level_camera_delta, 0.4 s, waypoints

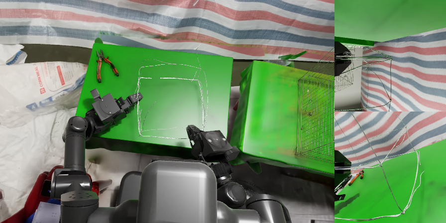R 87 1075 281, -42 41 81, -30 78 -55, 3. L -130 1146 442, 84 1 54, 1 -100 1, 5. Camera 1246, -1 95 31, 100 1 0

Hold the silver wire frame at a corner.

R505498495502495504497 L503500498499502499495
